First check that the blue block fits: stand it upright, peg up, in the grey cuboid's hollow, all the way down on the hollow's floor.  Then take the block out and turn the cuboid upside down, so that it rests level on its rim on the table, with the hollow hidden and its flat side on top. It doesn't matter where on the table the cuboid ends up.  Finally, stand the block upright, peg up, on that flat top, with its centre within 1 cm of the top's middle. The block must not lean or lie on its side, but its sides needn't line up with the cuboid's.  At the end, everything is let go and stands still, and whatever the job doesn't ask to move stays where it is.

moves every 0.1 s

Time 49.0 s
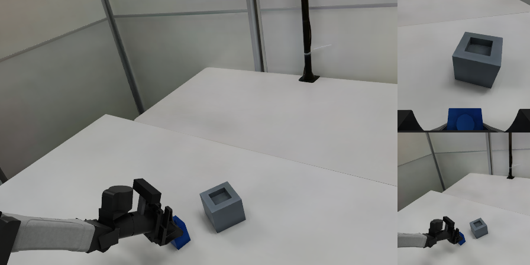C532 R445679417568550554562499422042

R499503497
R499503497
R499503498
R499503498
R499503498
R499503498
R499503498
R499503498
R499503498
R499503498
R499503498
R499503498
R499503498
R499503498
R499503498
R499503498499500500527
R499503498499500500527
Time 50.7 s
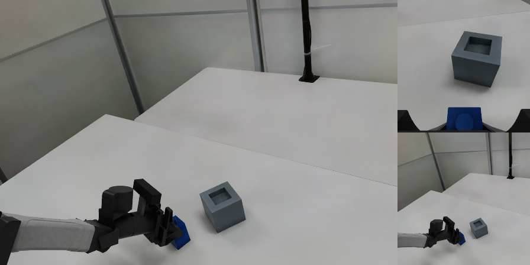C532 R444681416568551553562499421057

R499502499499500500522
R503492505
R506483509505500496500
R507482510505500496500
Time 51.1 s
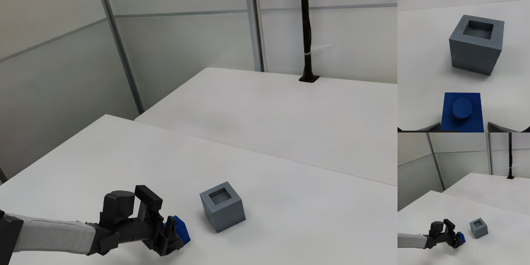C532 R442685414566556550562497422069

R507482509505500496500
R507483509505500496500
R506473508505500496500
R504465506505500496500
R501450503504500497500
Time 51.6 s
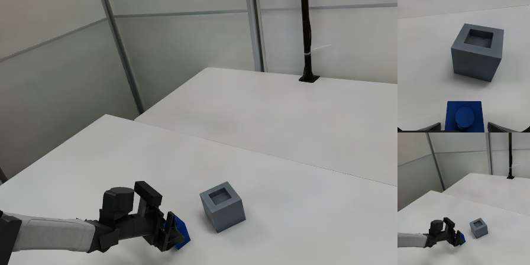C532 R443682416567553552562498422069

R497439498503500498500
R503432501502502498488
R509434504501504499488
R519461509499507500500
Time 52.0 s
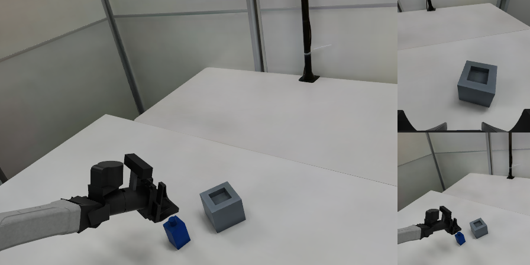C532 R447657421571544556561502421054

R524488510497508502505
R529512511495510503500
R533529511493511504500
R534531511493511504500
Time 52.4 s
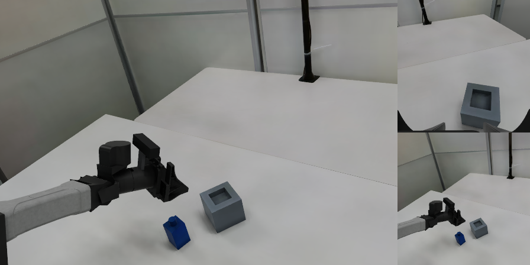C532 R454651429575540553557503418056

R536522512495512503500
R540512513498512501500
R542509513499513500500
R542513510499513501500
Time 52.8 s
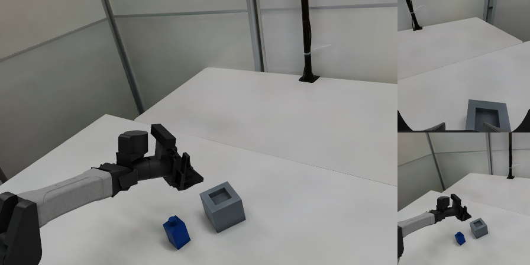C532 R466652440580538546548504413056

R530518501497510502500
R526523499495509503500
R524523498495509504500
R526520502496508503500
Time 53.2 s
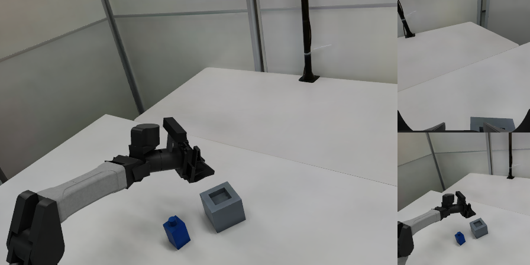C532 R474653445584536542543505410056

R523522498496508503500
R519523494495507503500
R515527491494506504500
R512528489494505504500
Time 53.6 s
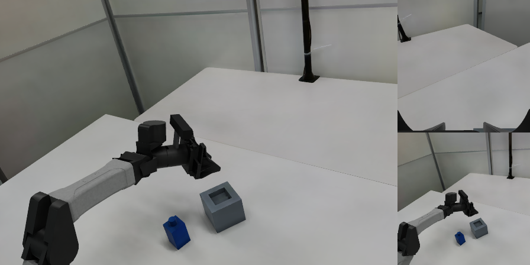C532 R478654448585535539539505408056

R511529489494504504500
R511529489495504504500
R511528490496504503500
R511527490496504503500
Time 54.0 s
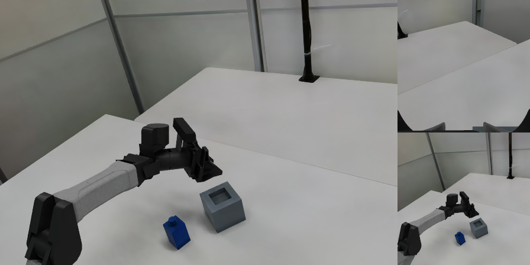C532 R478657448586536537538504408056

R510523491496504503500
R510520491497503502500
R509517491497503502500
R509516490497503502500
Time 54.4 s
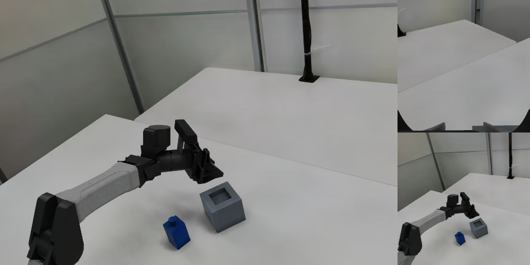C532 R479659448586537537538504408056

R509516490497503502500
R509516490497503502500
R508515491497503502500
R505512493498502502500
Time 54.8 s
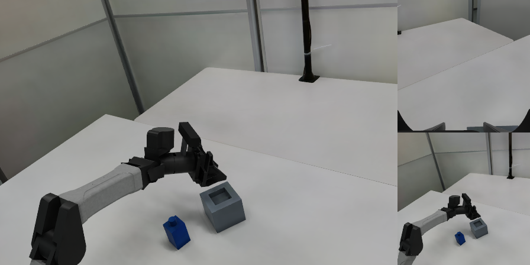C532 R481662446586538534536503407056

R501507497
R498502500
R497500501
R497500501
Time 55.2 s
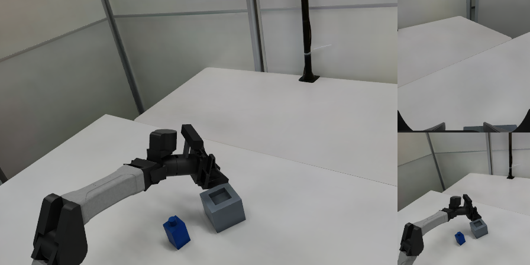C532 R482663445586539533535503406056

R497499501
R498499501
R498499501
R499498501
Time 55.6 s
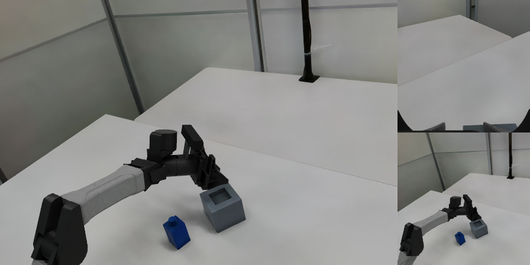C532 R481663445586539533535502406056

R499498500
R500498500
R500498500
hold
hold
R500498500
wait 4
R494499498499499502500
R488499496499498503500
R483500493498498505500
R479498491498497506500
R482488496500497504500
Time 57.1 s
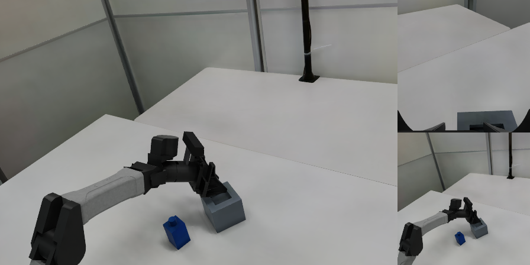C532 R479669441584545530534499406056

R486479501503497502500
R490477505504497500500
R490480505504497500500
R491482505503497500500
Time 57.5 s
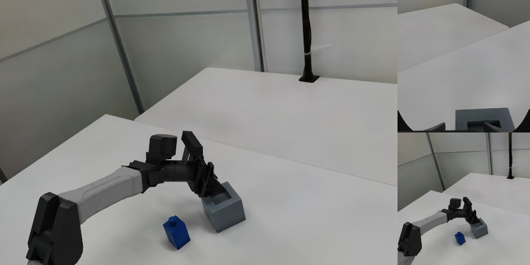C532 R478668441584546530534500406056

R491483505503496500500
R492490505502497500500
R494501504500498501500
R498515502498499502500
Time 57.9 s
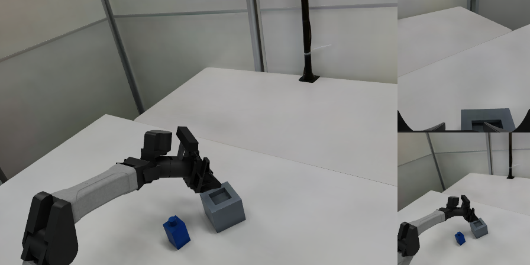C532 R476664442583545533536502407056

R499526501496499503500
R500529499496500503500
R501533499495500503500
R501534499495500504500
R501534499495500503500
R501533499495500503500
R501533499495500503500
R501533499495500503500
R501533499495500503500
R501532499495500503500
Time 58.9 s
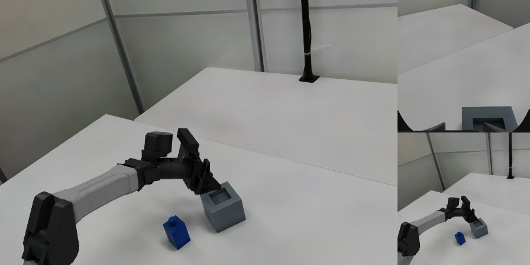C532 R475667442582547532536501407056

R501526499496500503500
R501515499
hold
R501497500500500500460
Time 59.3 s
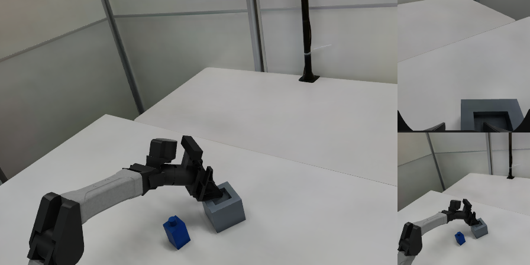C532 R475673442581549531536499407056

R501497500500500500460
R501497500500500500460
R501497500501500500479
R501497500501500500484
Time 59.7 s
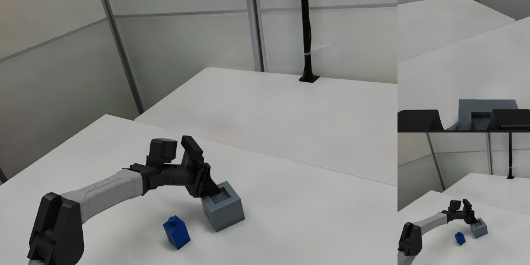C532 R475673442581549531536499407017

R501497500500500500484
R500497500500500500484
R500486499503500501490
R500474497505500502490
R499465495512500504490
R498456492518499506490
R498451488525499507490
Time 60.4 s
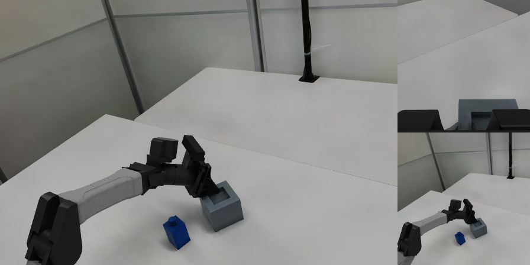C532 R474672441578552534537507407016

R499447487529500508490
R501447489532501506490
R503447494534501505490
R503450496535500504490
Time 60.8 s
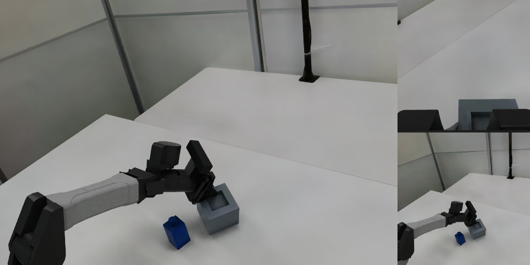C532 R474668435573554542532527409016

R503452497536500504490
R502454497536500504490
R500456498536499504490
R499460498536498504490
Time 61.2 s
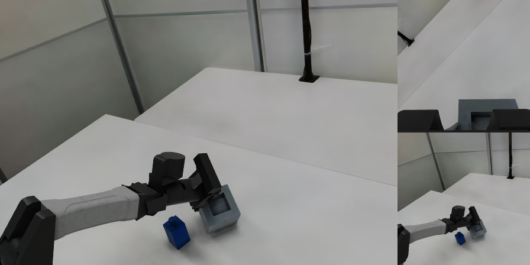C532 R475665430569547554525555420016

R497463498536498504490
R497467498536498504490
R496471496535498505490
R495474495534498505490
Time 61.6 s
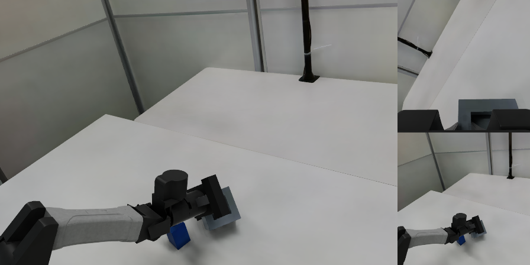C532 R476664428567536565518577439016

R495477493533498506490
R494482492532498506490
R494486493532497506490
R495492493532497505490
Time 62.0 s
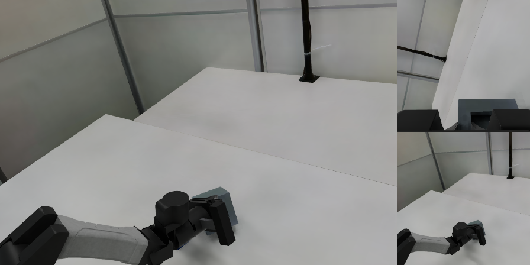C532 R475665424565525572508592461016

R497497493533498505490
R498499492531499504490
R497500491527499504490
R496498493520499502490
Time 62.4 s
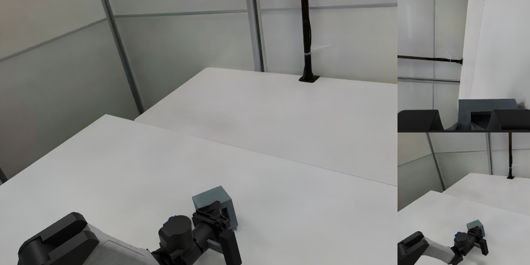C532 R475668423564509576501599487016

R495498495514499501490
R495499496510499500490
R495500496509499499490
R496500496507499499490
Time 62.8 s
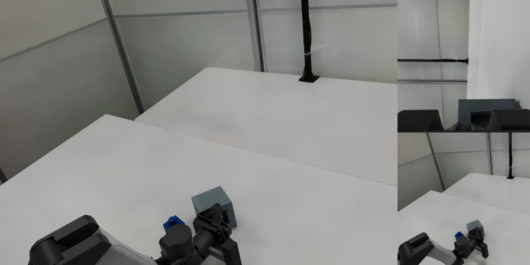C532 R475669422564505577499600495016

R497502495505499499490
R497504495503500498490
R497505496503500498490
R497505496
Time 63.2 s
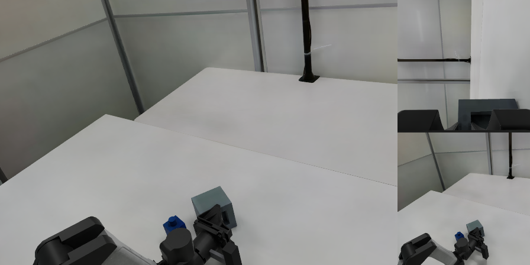C532 R475669422563501577499600499016

R497504496
R497504496
R498504496
R498503496
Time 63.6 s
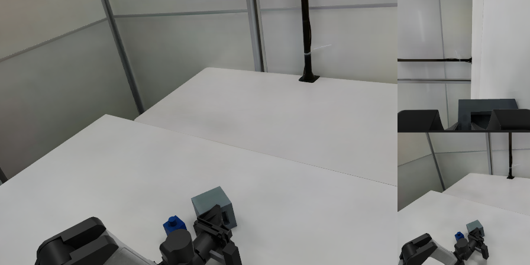C532 R475670422563501577500600499016

R497504496
R498503497
R499503497
R500502498
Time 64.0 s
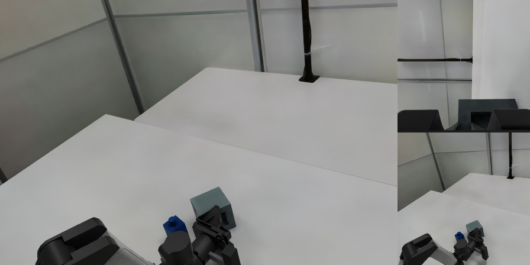C532 R474670422563500577500600500016

R500502498
R501503499
R501502499
R501502499
R501503499
R501502499
R501502499
R501502499
R501502499
R501502499
R501502500
R501502500
R501502500
R501502500
R501502500
R501502500
R499507499498500500519
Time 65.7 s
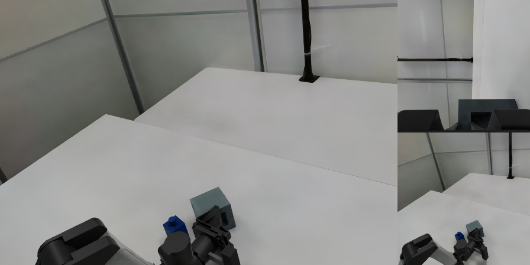C532 R474670422563499577500600501016

R497511498497500500519
R497514495495500499518
R497510494495500499500
R499506491494500498500
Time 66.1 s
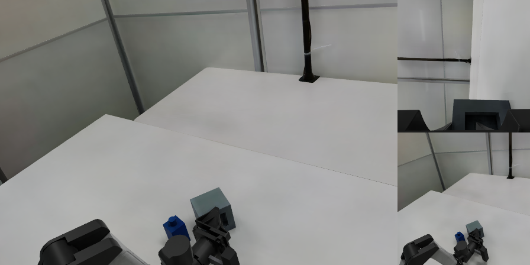C532 R474672420564500577503600498034

R501507486492500499500
R502507484490500499500
R503508484489500500500
R504508485488500501500
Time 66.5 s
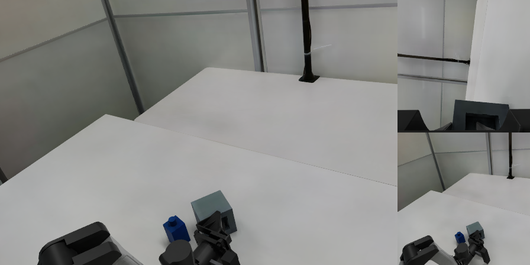C532 R475672416564500577509599493035

R503508486488500502500
R502509487488500503500
R502509487488501503500
R502509488488501503500
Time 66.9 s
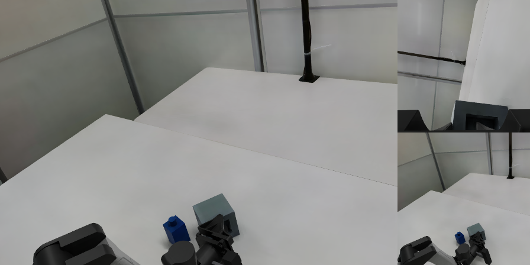C532 R477672412564503577512598486035

R502510488487501502500
R502511487487501502500
R502511487487501503500
R502513486487502503500
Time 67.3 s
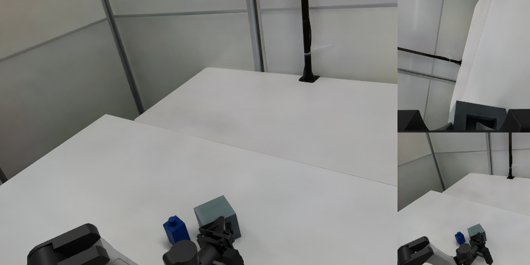C532 R478672410563507577516596478035

R502513486487502504500
R501514486488502504500
R502515486488502504500
R501517486488502504500
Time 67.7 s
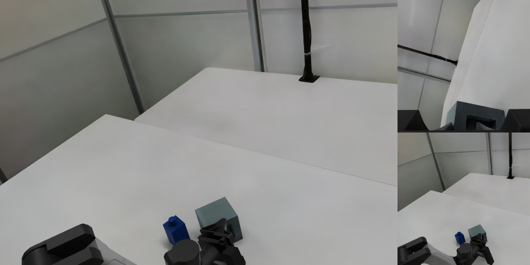C532 R479672407564509577520594472035

R501518486487502504500
R501519486487503504500
R501521485486503505500
R501521484486503506500
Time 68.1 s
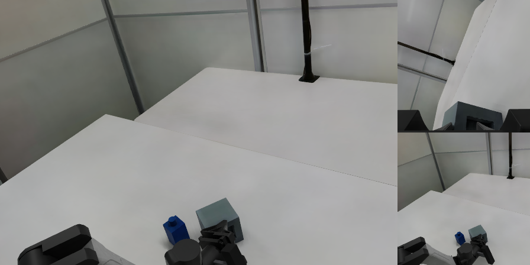C532 R480671405564511576524591466035

R501523483486504506500
R501522483486504506500
R501522482486504506500
R501522482485504507500
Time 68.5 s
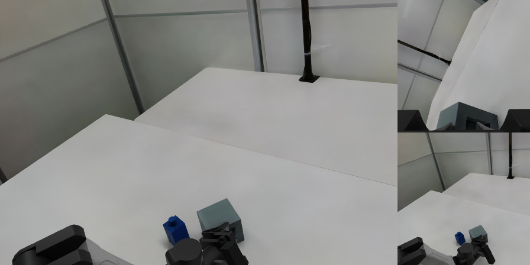C532 R481671403565514575527588461035

R501522481485504507500
R503517476483504506500
R504512472481504505500
R505506469480504504500
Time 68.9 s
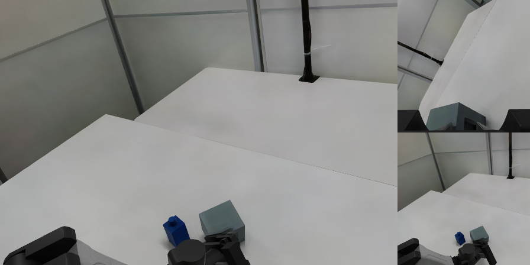C532 R484672396567521571527583450035

R506500469479503502500
R502497481485502502500
R500490493491501500500
R500481502496500498500
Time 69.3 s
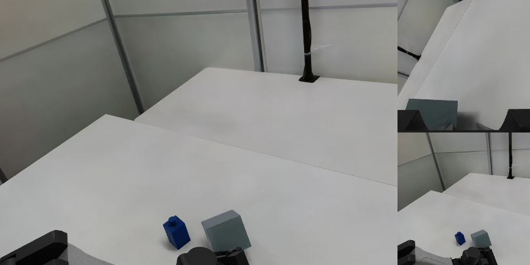C532 R484680387566538565520575436035

R503471506500500494500
R506465507502500492500
R507462509503501492500
R508462508504501492500
